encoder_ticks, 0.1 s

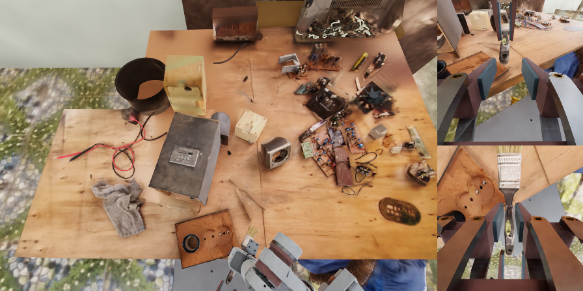R joints 121 -109 -128 -104 10 139 78, 222 -15 123, 0 1 -100, -50 -87 -1, 17. L joints -21 -81 150 -121 123 27 -79, 132 28 114, 80 -46 -39, -50 -87 1, 35. Camera 309 42 814, 37 2 -93, 1 -100 -2
3426,809,592,861,2157,3630,2940,17,1804,1129,3752,674,3449,2352,1148,35

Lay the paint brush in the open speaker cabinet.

3429,813,589,861,2157,3630,2936,0,1801,1084,3740,675,3415,2317,1200,35
